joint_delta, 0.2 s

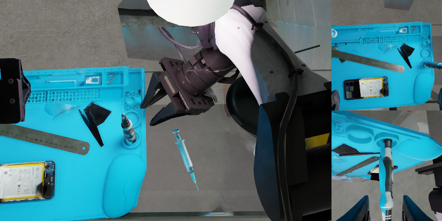R joints 13 122 94 -79 -49 69, 316 21 104, -34 69 -63, -90 -44 0, 34. L joints 12 78 99 -85 6 10, 277 221 302, 45 -1 -89, 0 -100 2, 98. Camera 101 -1 700, 34 0 -94, -1 -100 0

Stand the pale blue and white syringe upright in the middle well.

R499498503496502501501
